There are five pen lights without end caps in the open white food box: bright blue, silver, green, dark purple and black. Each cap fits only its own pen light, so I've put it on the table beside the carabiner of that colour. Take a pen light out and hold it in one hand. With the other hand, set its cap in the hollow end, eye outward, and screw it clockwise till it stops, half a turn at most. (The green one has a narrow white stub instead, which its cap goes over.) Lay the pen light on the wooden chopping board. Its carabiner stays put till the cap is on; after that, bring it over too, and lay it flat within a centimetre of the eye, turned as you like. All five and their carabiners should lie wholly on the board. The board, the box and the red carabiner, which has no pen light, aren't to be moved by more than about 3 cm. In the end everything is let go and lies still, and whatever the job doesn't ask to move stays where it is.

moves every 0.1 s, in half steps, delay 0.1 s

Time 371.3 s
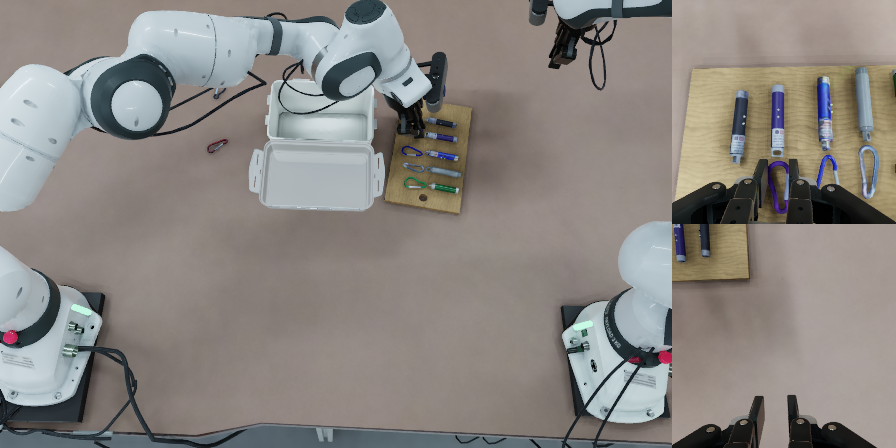C566 R612743452501600500520500598023e635619350 L546774428538592492479500402022e419680382

L500506503
L500504503500500500514
L500502503500500500512
L501502501500500500512
L500502500500500500506
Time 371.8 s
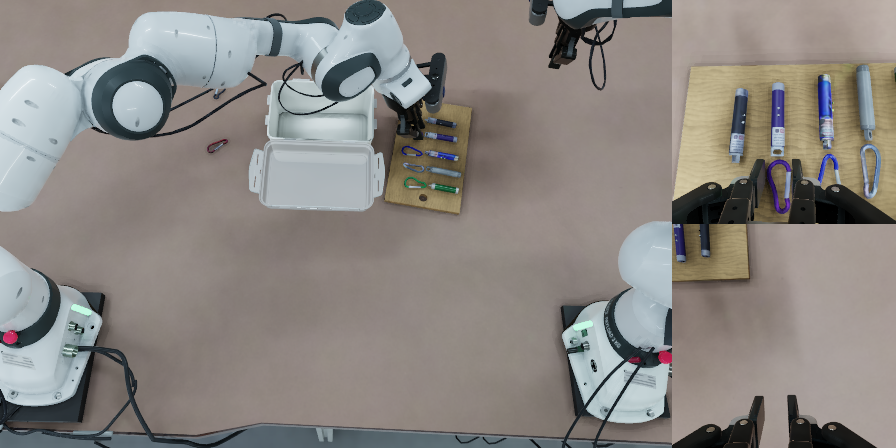C566 R612743452501600500520500598023e635619350 L546775429538592492479500402034e419680382

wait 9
L499482499
L497462497
L479422503499490501505
L456386507496482504505
L418368513492470509505
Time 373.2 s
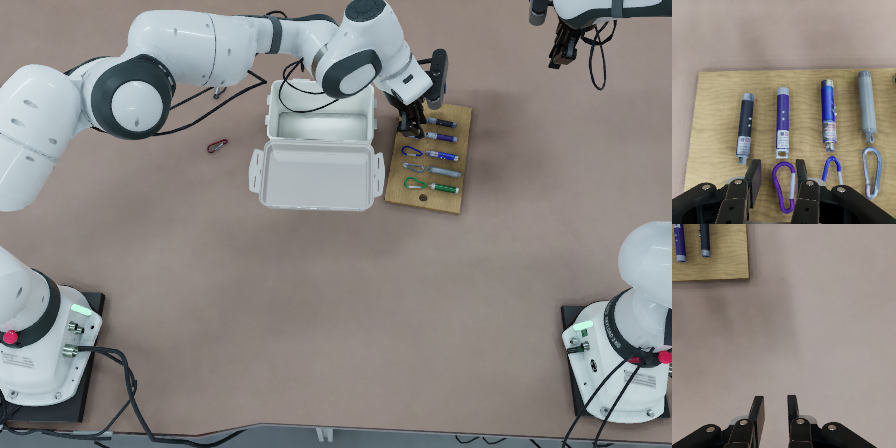C566 R612743452501600500520500598023e635619350 L547769431539592494482501402038e417676382

L382366514489460515500
L388406503491468516500
L371424502489466518500
L361436500489462518500
L358454503489460515500
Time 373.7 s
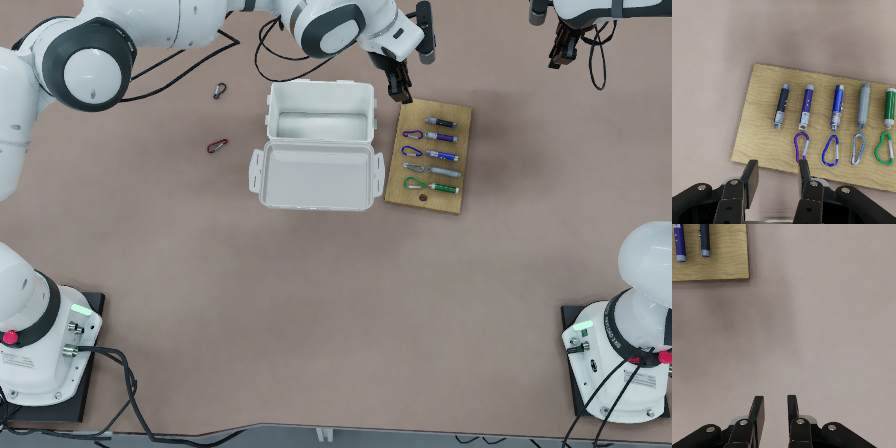C566 R612743452501600500520500598023e635619350 L534748437535593497502496400038e408659383

L355464505492460515500
L358474506492462515500
L385484497495470512500
L391494498496472511500
L390500499496470511500
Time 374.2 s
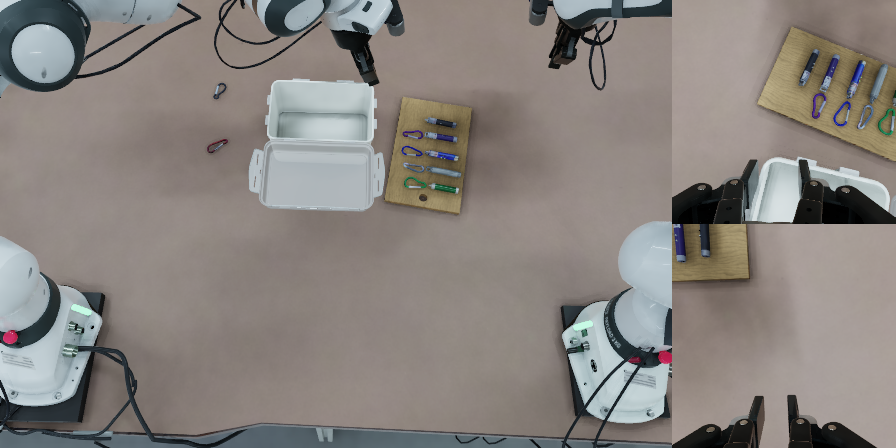C566 R612743452501600500520500598023e635619350 L515742442530595500521493403038e398646381

L382502506497466508500
L398502502498472507500
L393502506498470507500
L389502505498468507500
L383502507498464507500
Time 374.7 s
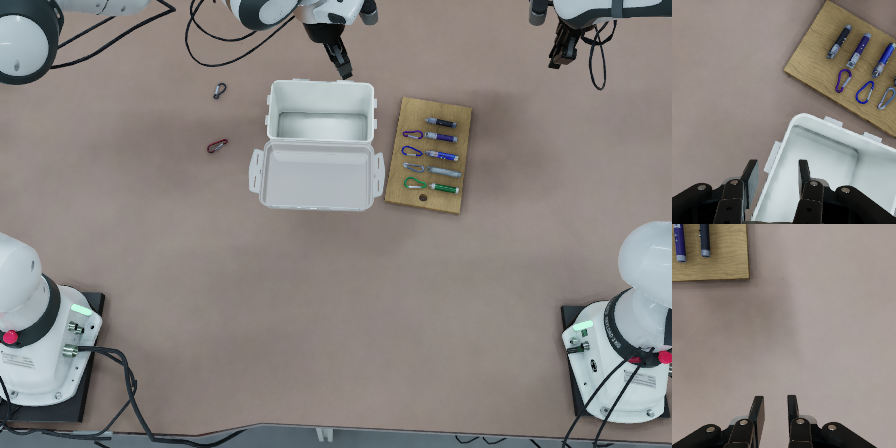C566 R612743452501600500520500598023e635619350 L501742446526596502536492407038e392640379

L398500502500470506500
L394500503501470507500
L391500503501468507500
L382502506499466508500
L398502499500470506500
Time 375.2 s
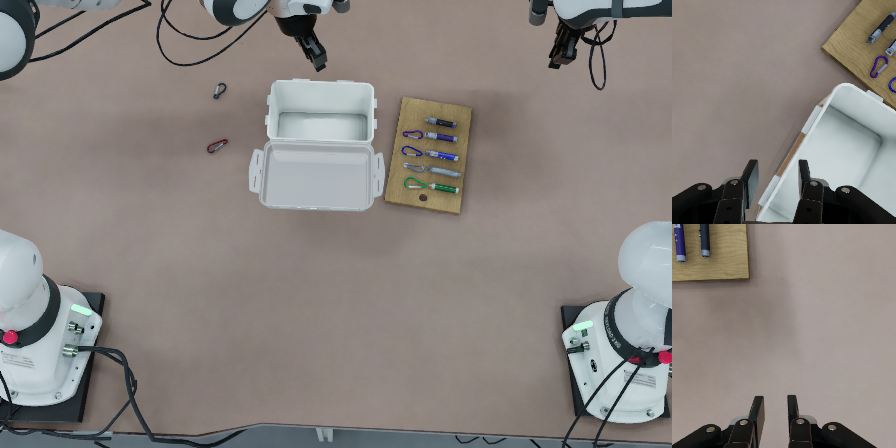C566 R612743452501600500520500598023e635619350 L486742451523597505551492414038e386634376

L395504502500470506500
L392506502501468504500
L382508506501464507500
L398508499502470506500
L398516499501468504500
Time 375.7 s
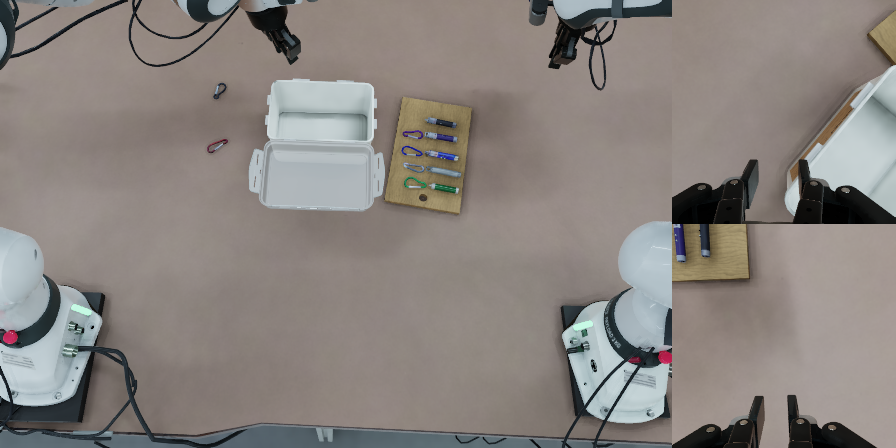C566 R612743452501600500520500598023e635619350 L471743456519598508564494424038e382630374

L400524498501468504500
L391534500501464504500
L407530497501470504500
L408540496501470504500
L411548496501468504500
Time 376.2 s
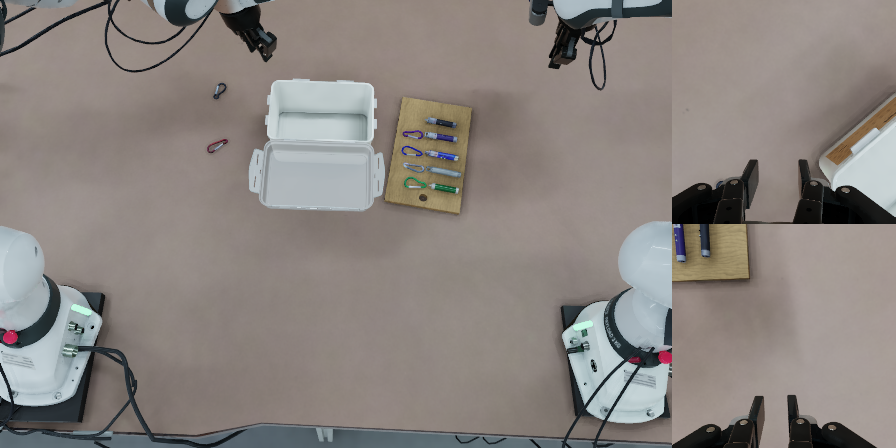C566 R612743452501600500520500598023e635619350 L458748460516598510576495435038e379629373

L407558497502464506500
L419548497502472506500
L422556497505472506500
L429564499505470506500
L428576500505466506500
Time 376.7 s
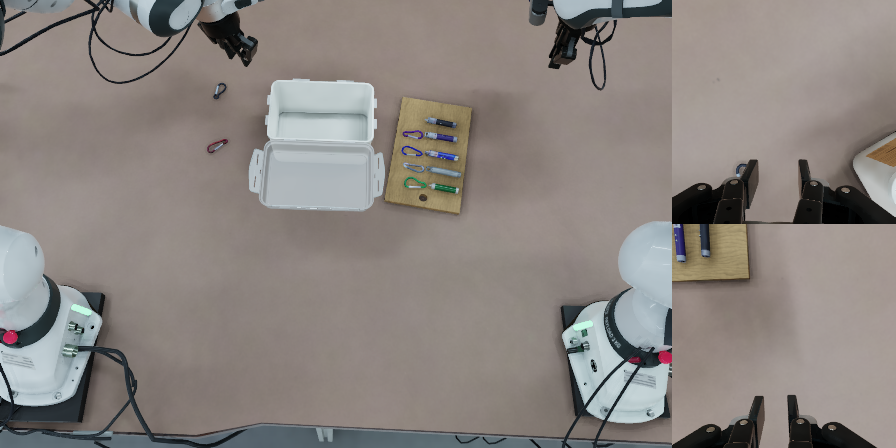C566 R612743452501600500520500598023e635619350 L446756463513598513586495449038e378629374

L442566495505474506500
L448564495505470506500
L454558496507468505500
L458548495507468505500
L464546489505474503500
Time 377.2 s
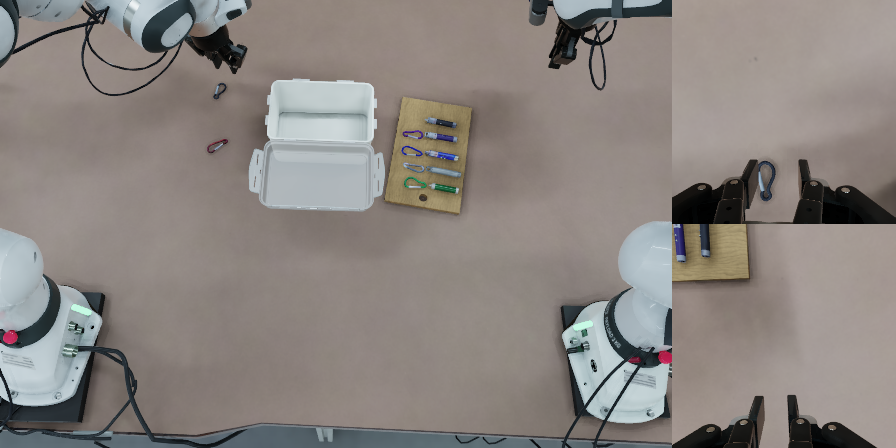C566 R612743452501600500520500598023e635619350 L438766465508598516594498466038e380632376

L470544487503480503500
L472542487503486503500
L475538487504488502500
L478530487504490502500e511504501
L482528486504494502500
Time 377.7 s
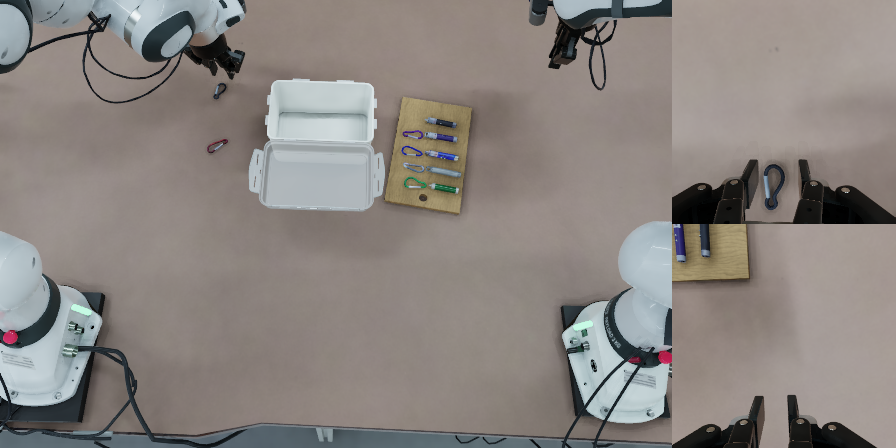C566 R612743452501600500520500598023e635619350 L436772466506598518597499474038e382634378

L484526485503496503500
L487526482
L487526482
L487526485
L485520486
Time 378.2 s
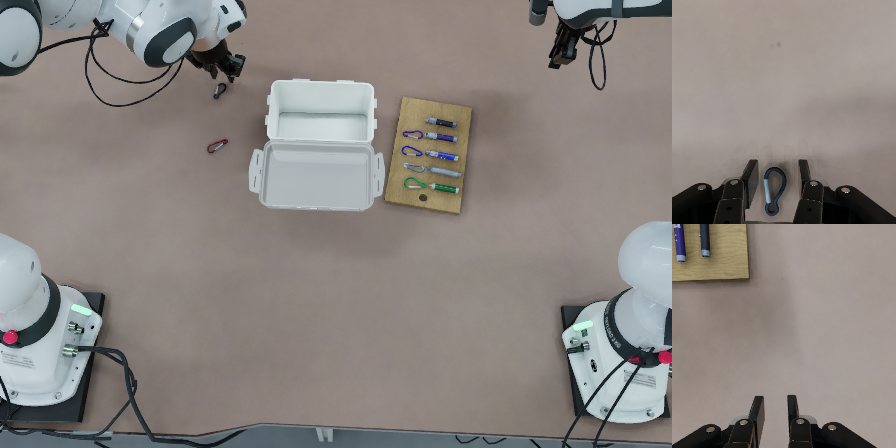C566 R612743452501600500520500598023e635619350 L436775465505598518597500474038e384635378

L487516488
L487512488
L487510488
L487510488
L487510488
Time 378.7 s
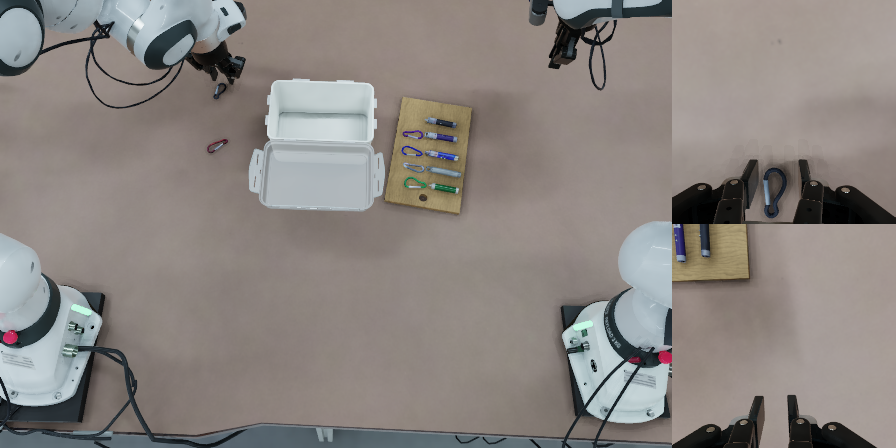C566 R612743452501600500520500598023e635619350 L435776465505598518597500475038e384636379

L489508488
L492504491
L496500496
L497496497
L499494499
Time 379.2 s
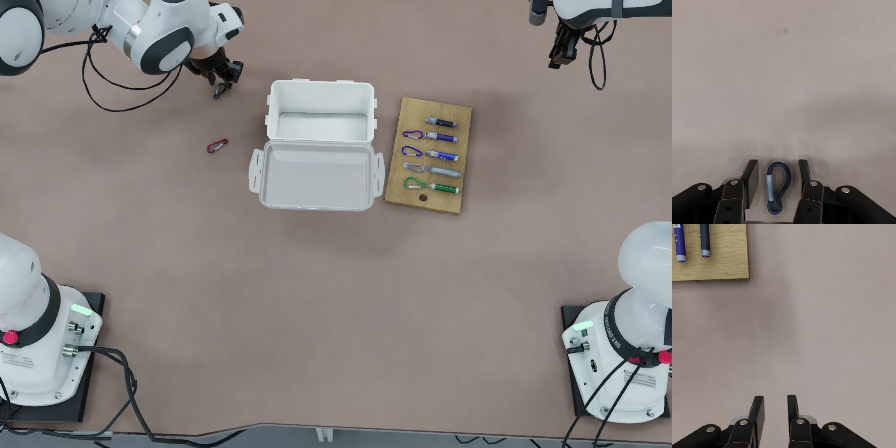C566 R612743452501600500520500598023e635619350 L434777464505598519597500476038e384636379

L497494500
L497494500
L497494500
L497494500
L497494500
L499496499
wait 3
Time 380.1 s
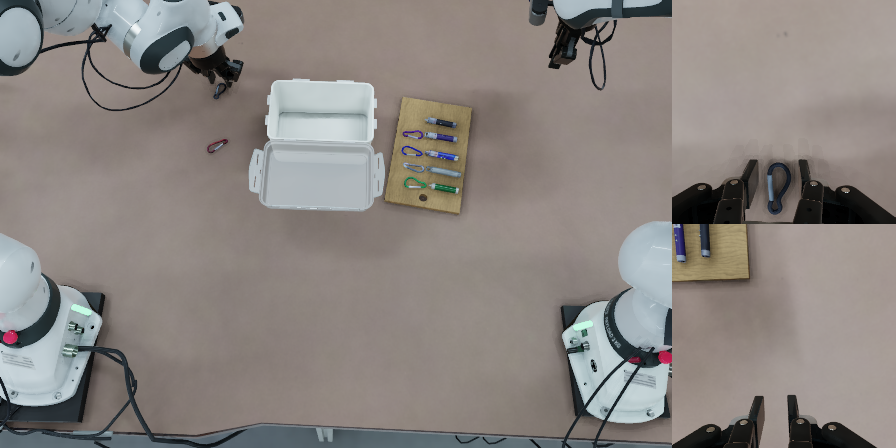C566 R612743452501600500520500598023e635619350 L434777464505598519597500476038e384636379

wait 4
L500504500
L500508500
L500512500
L501516501
L501516501
L503516503
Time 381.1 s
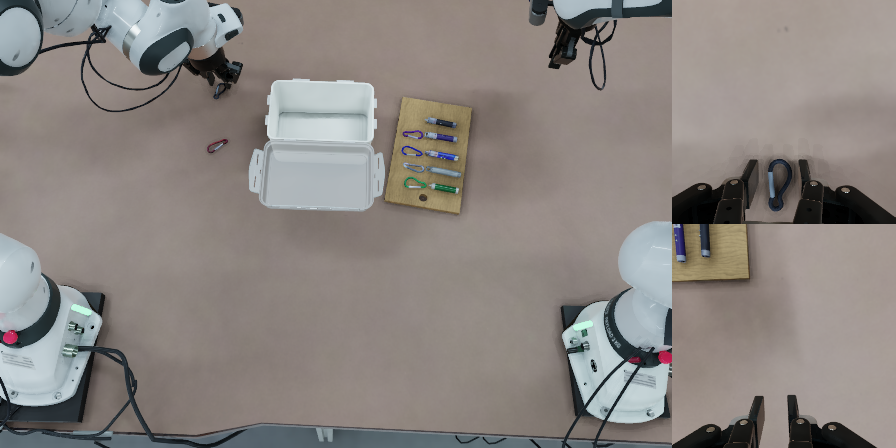C566 R612743452500600500520500598023e635619350 L433777463504598519597500475038e384635379

L504516504
L505516506
L507516507
L507516507
L507518507501498499495
L507518507501498499495
L508518506501500499492
L508518506
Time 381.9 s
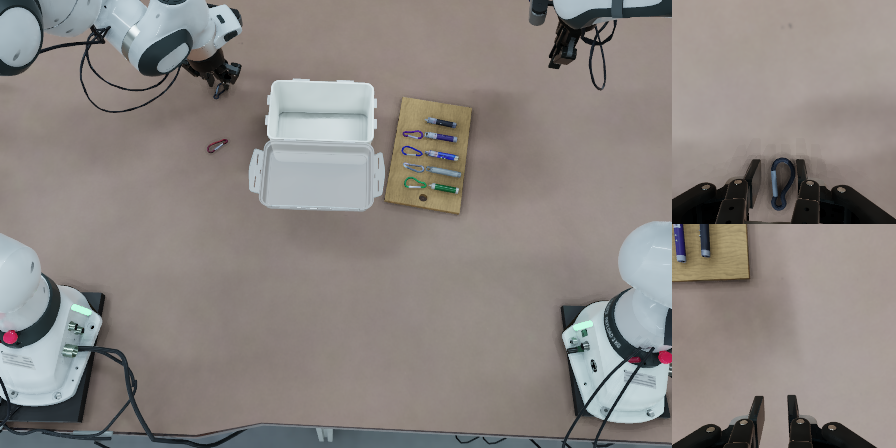C566 R612743452500600500520500598023e635619350 L433778463504598519597501476033e384636379

L508516506501500499494
L508510506
L505508506500500500495
L507510505
L505510503
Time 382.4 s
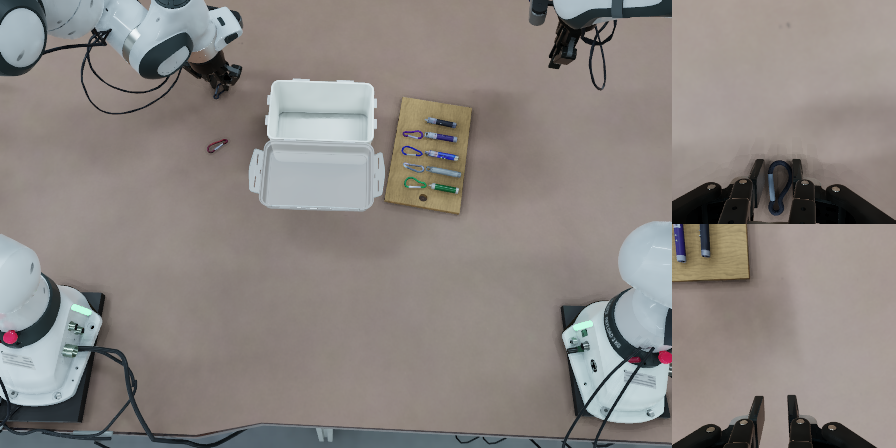C566 R612743452500600500520500598023e635619350 L433779463505598520597500476025e385636379

L505510503
L505510503
L505510503
L503510503
L500500500
hold
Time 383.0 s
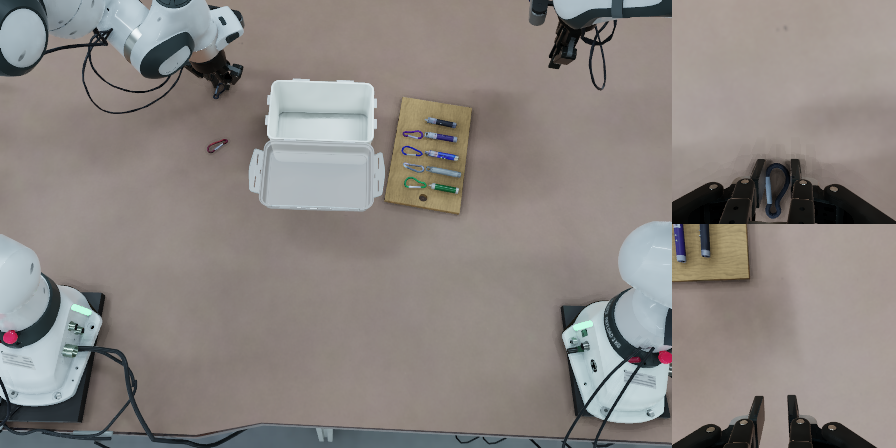C566 R612743452500600500520500598023e635619350 L434779464505598520597500476025e385637380

hold
hold
hold
L500500500
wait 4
L497498497
L497498497
L497498497
L497498497
L497498497499500501492
L497498497499500501492
L497498497499500501475
L497498497499500501479
L509458495499504499479
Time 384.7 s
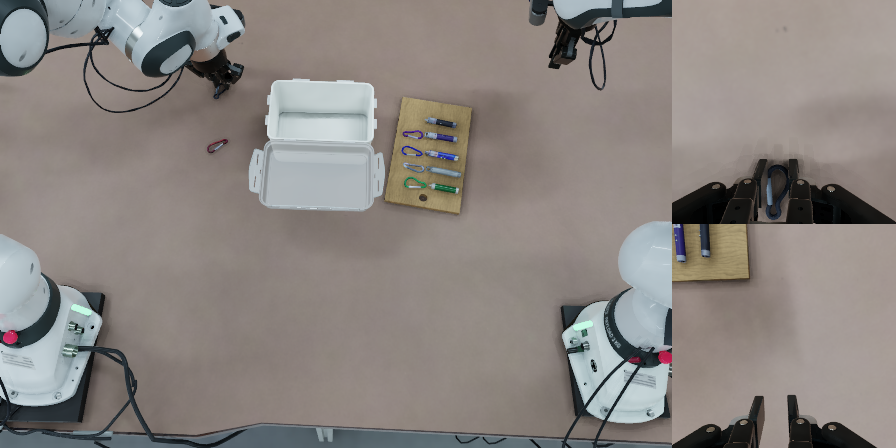C566 R612743452500600500520500598023e635619350 L434779464504598519597501476022e384636379

L519416494499508499479
L546380489499522496490
L565352485500532494490
L581342479500540494490
L587348474500544494490
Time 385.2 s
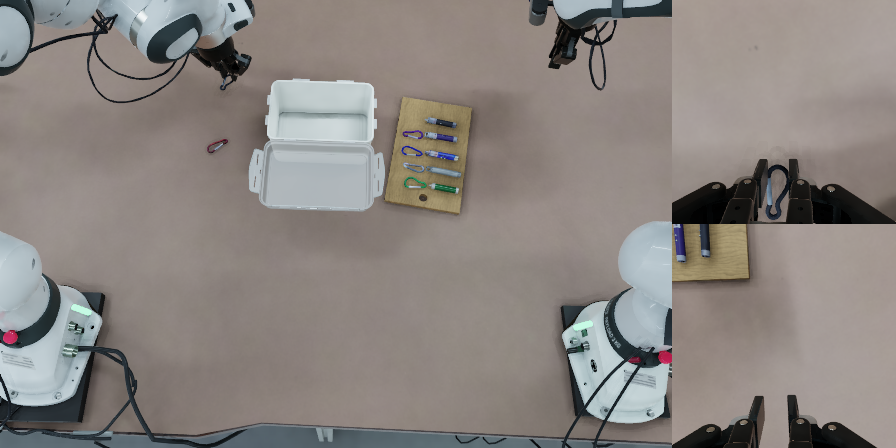C566 R612743452500600500520500598023e635619350 L443764462507598517593499464022e383632375

L600368471502546493490
L610386470502546493490
L607418472502540493490
L601442475501536492490
L596458479501532492490
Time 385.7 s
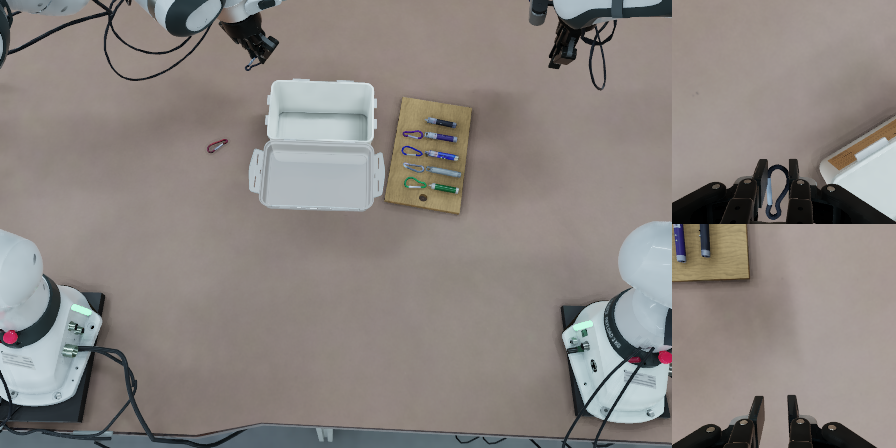C566 R612743452500600500520500598023e635619350 L463746457514598515581498441022e383627370

L570472489499524493490
L576482489499524493490
L586488488501526492490
L602492485501528492490
L584492490502522493490
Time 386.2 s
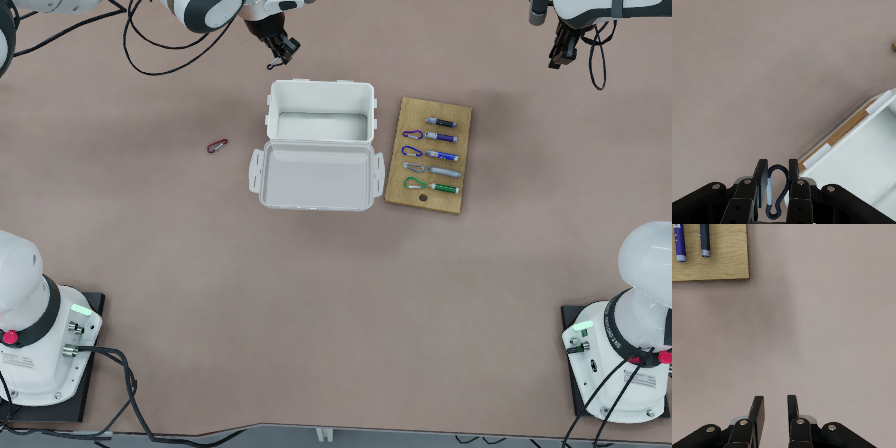C566 R612743452500600500520500598023e635619350 L476744453518597513571496430022e385629371

L587492490502524493490
L590490490503526495490
L598488490505530493490
L580488493503524495490
L583488494506526495490
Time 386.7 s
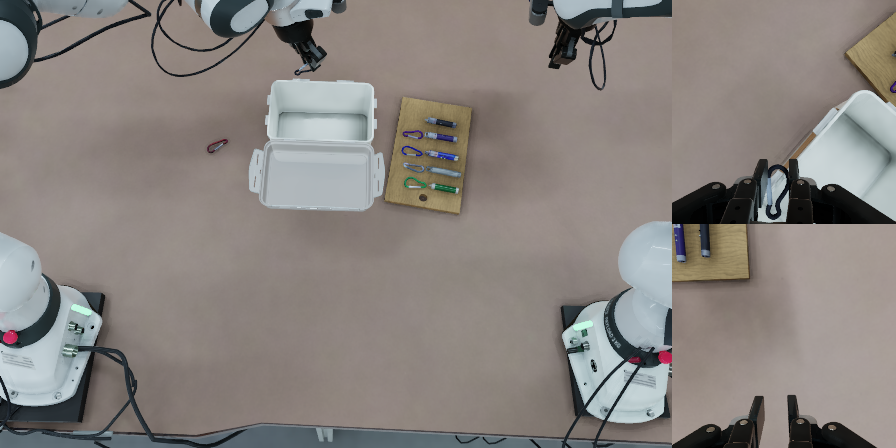C566 R612743452500600500520500598023e635619350 L491744449523597510561493421022e390634374

L587490495506526495490
L598488493507530493490
L580490496507524496490
L585492497509526495490
L590492495509528495490
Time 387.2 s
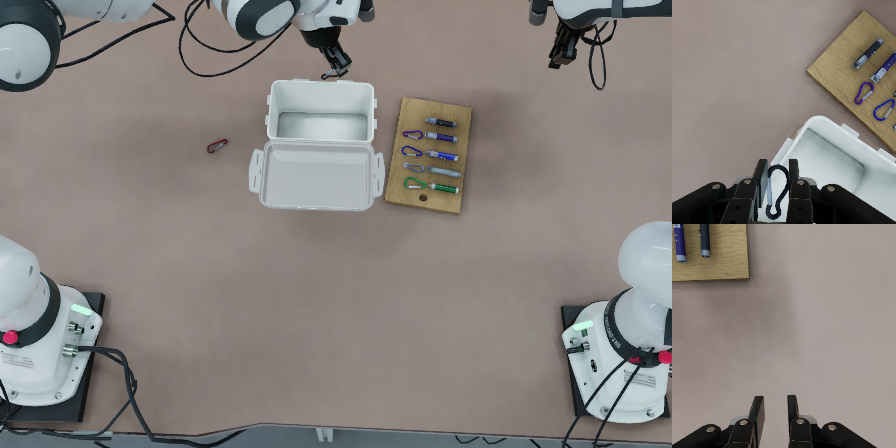C566 R612743452500600500520500598023e635619350 L504744446527596508550493414022e395639377

L601492493510530494490
L582492496509524495490
L585498497509526495490
L590506495507528493490
L598510493509530492490
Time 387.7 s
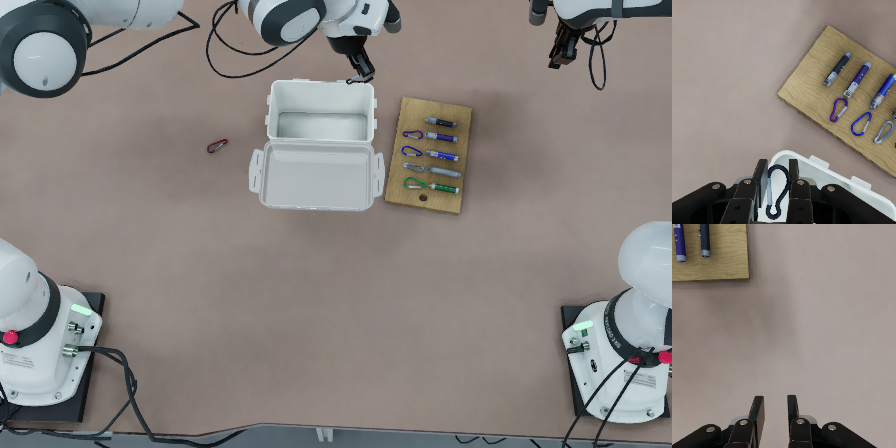C566 R612743452500600500520500598023e635619350 L517745443530595506537494407022e402646379

L581506498509524492490
L585514497509524492490
L587520495510526494490
L597524495512530492490
L580516496509524492490
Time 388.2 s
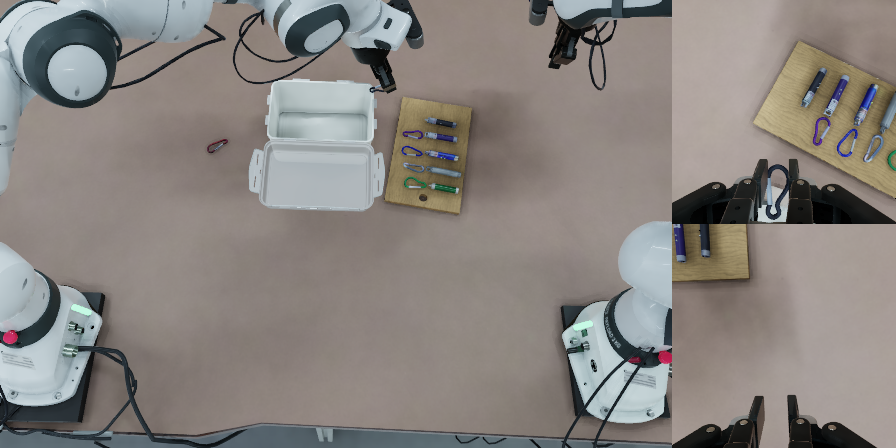C566 R612743452500600500520500598023e635619350 L530751440533594504524496403022e408655381

L578528498509524492490
L575538500509524492490
L572540500510522491490
L561546502509516492490
L548544503507512493490
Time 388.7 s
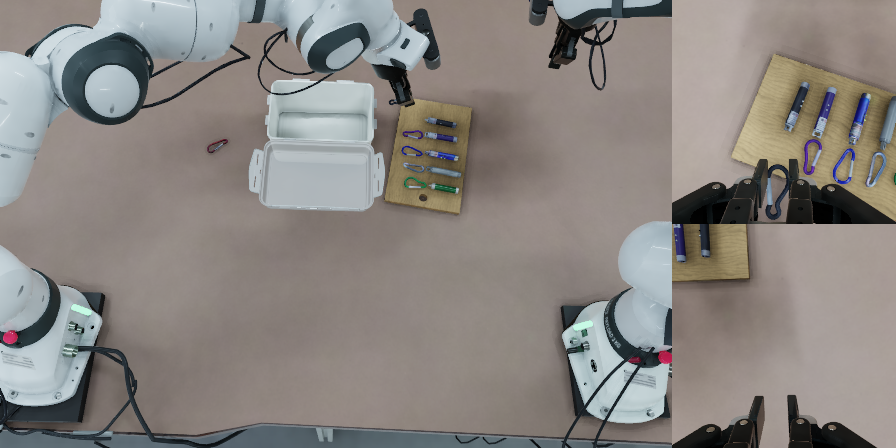C566 R612743452500600500520500598023e635619350 L540761438536593502513497401022e415667382

L536530508507508493490
L529520512509506492490
L528512513510506494490
L526506512510506494490
L526502512510506494490
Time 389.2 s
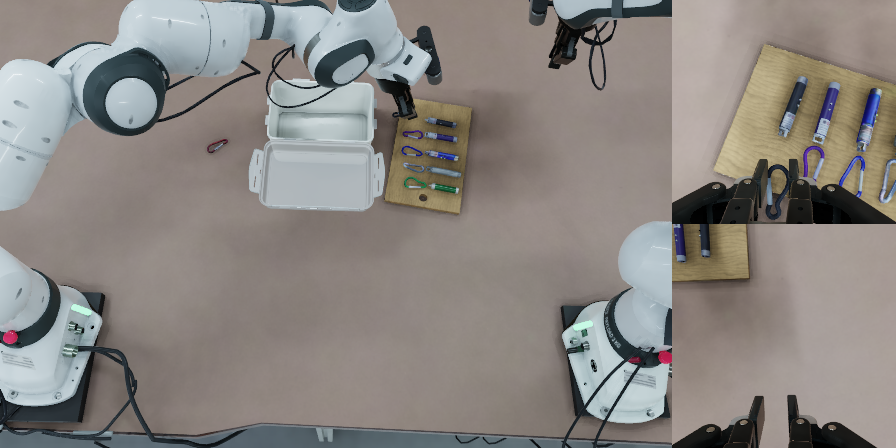C566 R612743452500600500520500598023e635619350 L541770438536593500512496401022e417674382

L526498512510506494490
L526498512510506494490
L528498510510506494490
L528496510510506494490
L528494510510506494490
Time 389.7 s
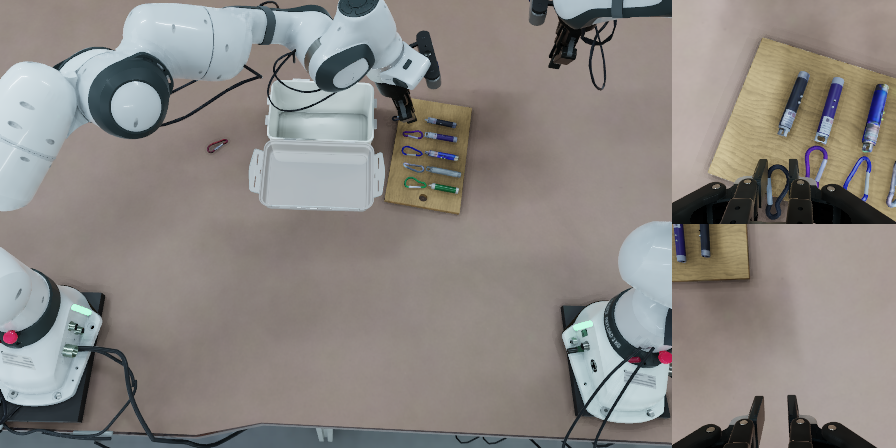C566 R612743452500600500520500598023e635619350 L542773437536593500512495401022e418677382

L528494510512506495490
L528490510512504495490
L525486510512504495490
L525484510510504494490
L525482510510504494490
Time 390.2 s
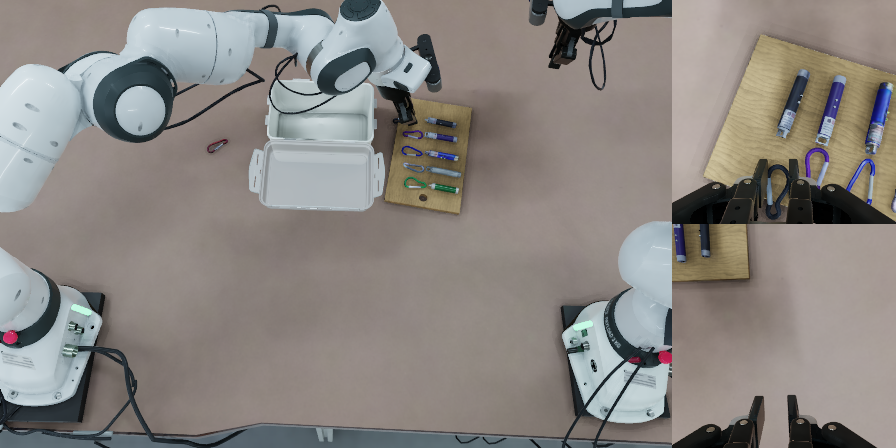C566 R612743452500600500520500598023e635619350 L542775437536593500512496401022e419678382

L523482511510504494490
L523482511510504494490
L519484507509504495490
L514490504506504498490
L507496502
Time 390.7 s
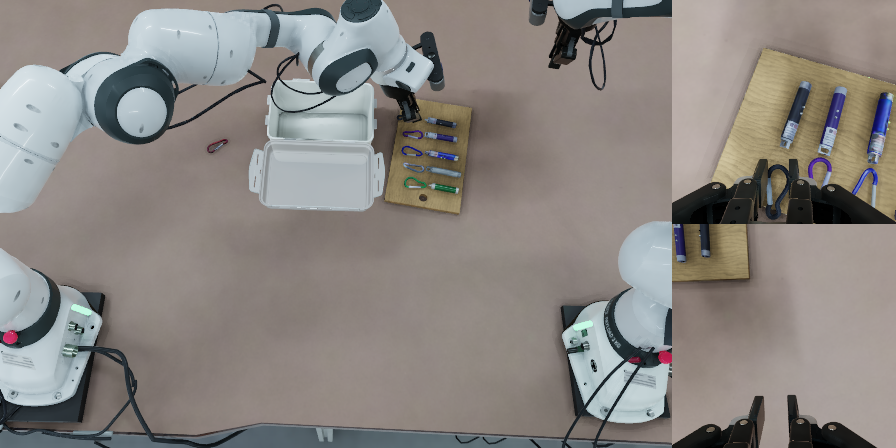C566 R612743452500600500520500598023e635619350 L545772438538592503510499401022e419678381

hold
hold
L497502503
hold
hold
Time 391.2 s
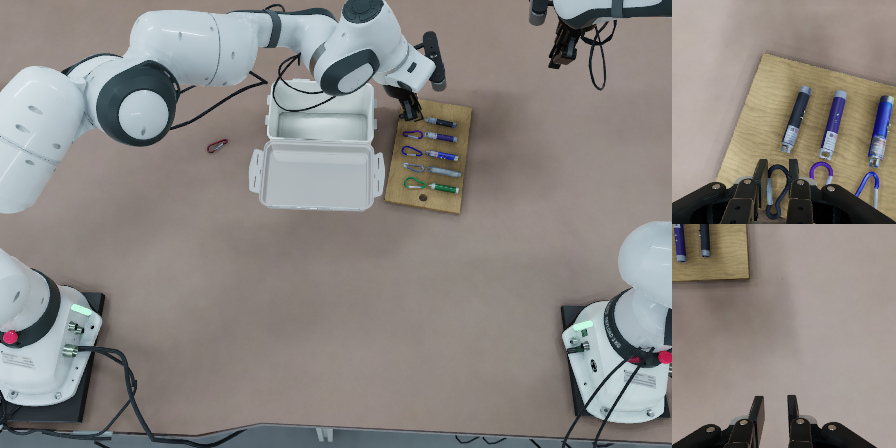C566 R612743452500600500520500598023e635619350 L545772439538592504509500400022e420679381

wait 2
L503500497
L504504496
L507506496
L512506495
L512506495
L512506495
L509504495
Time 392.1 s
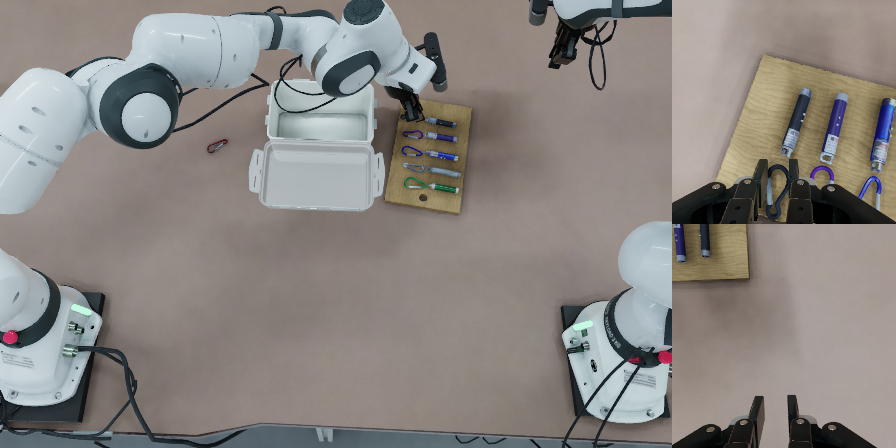C566 R612743452500600500520500598023e635619350 L547773439539592504510500400022e421680380

L504504496
L502502496
hold
hold
hold
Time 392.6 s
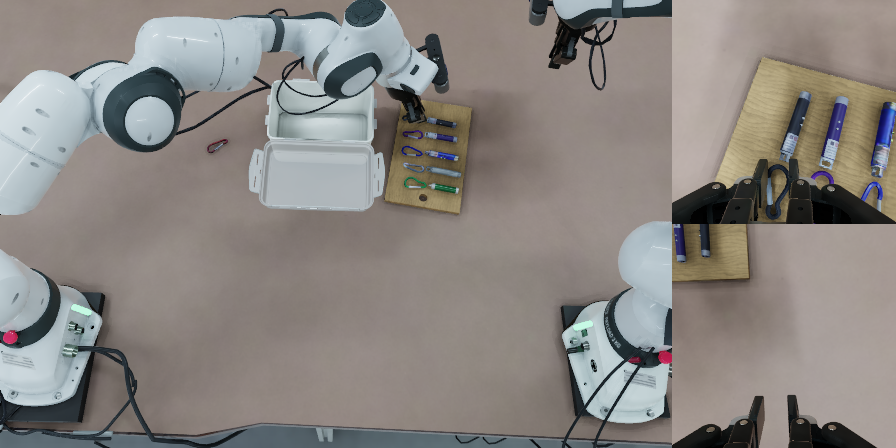C566 R612743452500600500520500598023e635619350 L547774439539592504510500400022e421681380

hold
hold
hold
hold
hold
